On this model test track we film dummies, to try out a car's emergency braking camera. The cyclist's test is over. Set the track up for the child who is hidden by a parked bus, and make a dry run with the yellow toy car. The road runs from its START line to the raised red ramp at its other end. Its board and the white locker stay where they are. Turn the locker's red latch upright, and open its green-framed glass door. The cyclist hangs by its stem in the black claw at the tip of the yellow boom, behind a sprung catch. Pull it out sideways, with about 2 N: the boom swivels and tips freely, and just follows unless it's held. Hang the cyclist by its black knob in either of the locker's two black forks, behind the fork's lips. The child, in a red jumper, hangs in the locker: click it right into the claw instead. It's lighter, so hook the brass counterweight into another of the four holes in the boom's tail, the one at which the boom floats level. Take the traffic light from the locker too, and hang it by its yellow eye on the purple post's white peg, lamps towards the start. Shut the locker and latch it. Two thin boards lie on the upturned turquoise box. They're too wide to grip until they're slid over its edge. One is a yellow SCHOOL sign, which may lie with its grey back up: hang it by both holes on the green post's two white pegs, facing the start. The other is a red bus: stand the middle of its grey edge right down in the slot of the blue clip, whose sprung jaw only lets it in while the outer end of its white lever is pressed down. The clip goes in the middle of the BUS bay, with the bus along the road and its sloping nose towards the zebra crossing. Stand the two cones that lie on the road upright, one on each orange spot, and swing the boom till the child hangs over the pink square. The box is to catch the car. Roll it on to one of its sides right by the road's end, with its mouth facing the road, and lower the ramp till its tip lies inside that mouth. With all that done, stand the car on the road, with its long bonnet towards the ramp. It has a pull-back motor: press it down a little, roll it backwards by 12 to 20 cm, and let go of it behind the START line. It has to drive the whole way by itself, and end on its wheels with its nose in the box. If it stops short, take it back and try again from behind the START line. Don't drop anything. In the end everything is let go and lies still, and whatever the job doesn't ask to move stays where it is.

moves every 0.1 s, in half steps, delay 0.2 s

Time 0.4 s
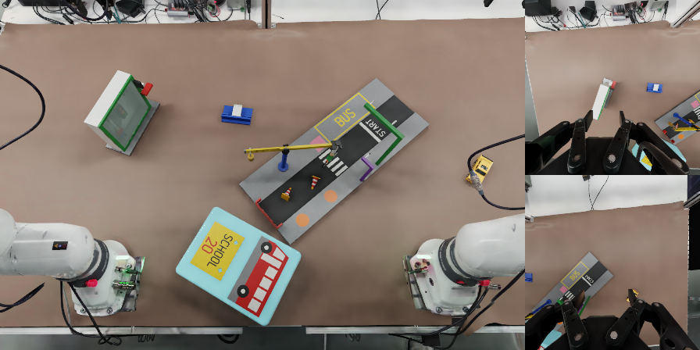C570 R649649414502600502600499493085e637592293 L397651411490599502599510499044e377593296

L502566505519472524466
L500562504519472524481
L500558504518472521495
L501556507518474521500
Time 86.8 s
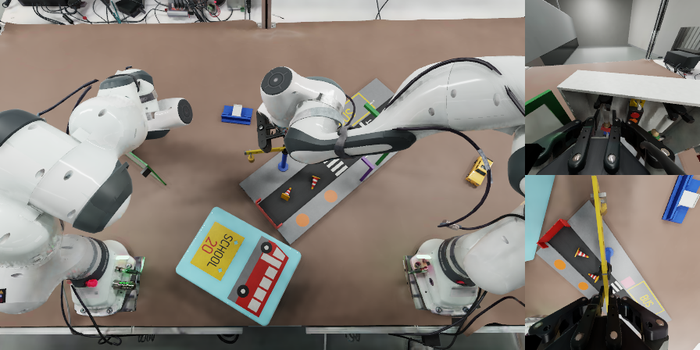C570 R528721353526597502493500600009e606601301 L369732382415549518521501598025e421609291

L503498499501498498488
L503498499501498498488
L503498499501498498488
hold
hold
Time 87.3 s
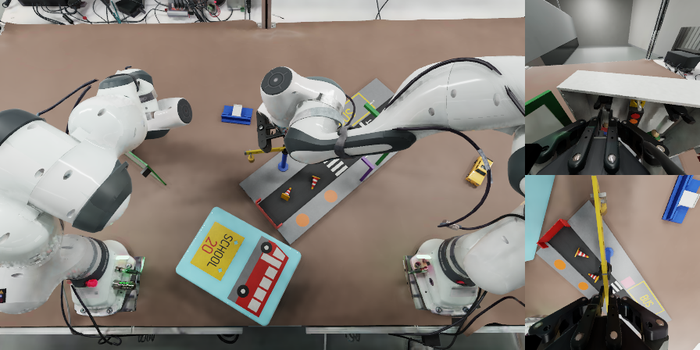C570 R528721353526597502493500600009e606601301 L369732382415550518520500598012e421608291

hold
hold
hold
hold
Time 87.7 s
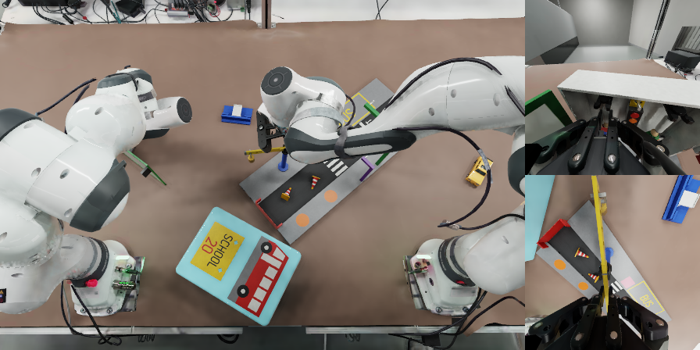C570 R528721353526597502493500600009e606601301 L370732382415551517520500598012e421608292

hold
hold
hold
hold
hold
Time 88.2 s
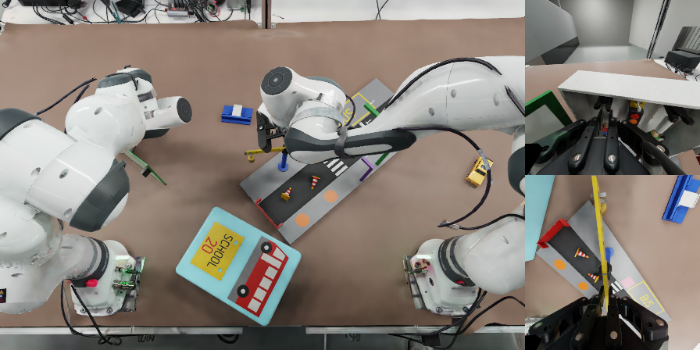C570 R528721353526597502493500600009e606601301 L369732382415550517520500598012e420608292

L502496501
L502490501
L503486499
L501482498
L501486498
L501488498
L503492499
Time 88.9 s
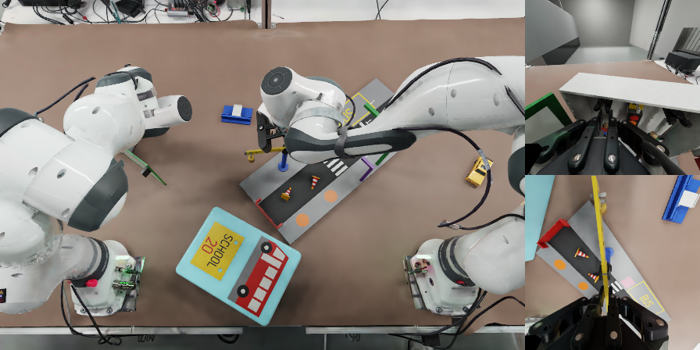C570 R528721353526597502493500600009e606601301 L369731382415550516519500598012e420607292

L501492498
L509494496
L517494493
L524494490
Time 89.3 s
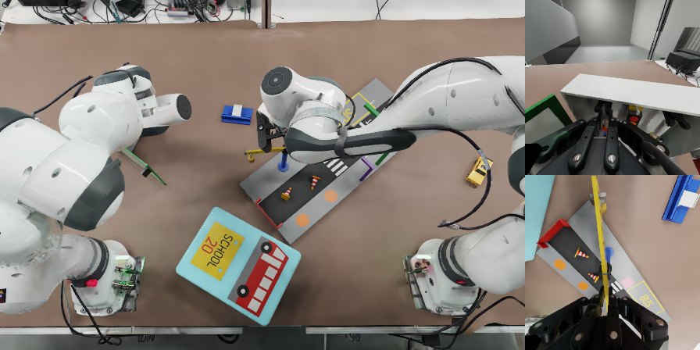C570 R528721353526597502493500600009e606601301 L370730382415550516518500598012e419607291

L527496488
L530498487
L532502488
L541502484
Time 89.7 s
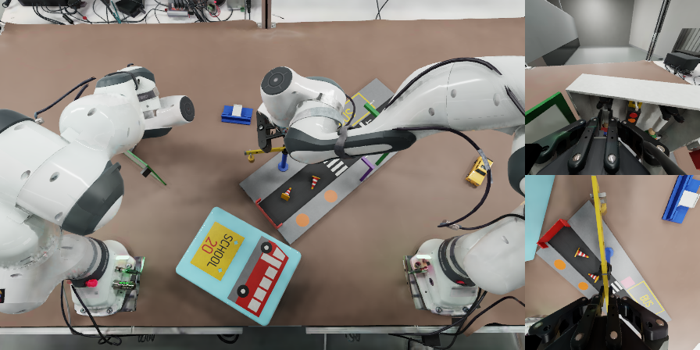C570 R528721353526597502493500600009e606601301 L372729381415549517520500598012e419606290

L545502481
L543502480
L533504481
L527504483
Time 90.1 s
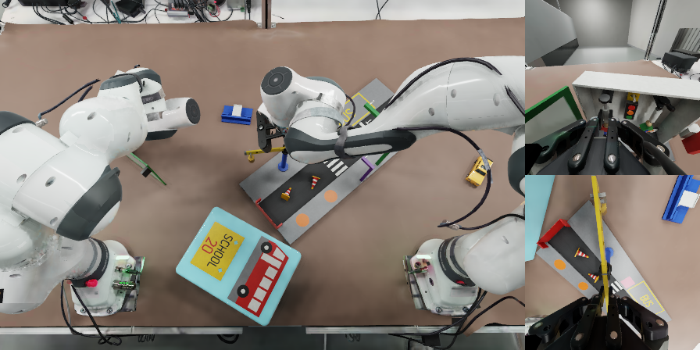C570 R528721353526597502493500600009e606601301 L377729380415549518521500598012e419606288

L523506483
L523504483
L525504484
L526504485
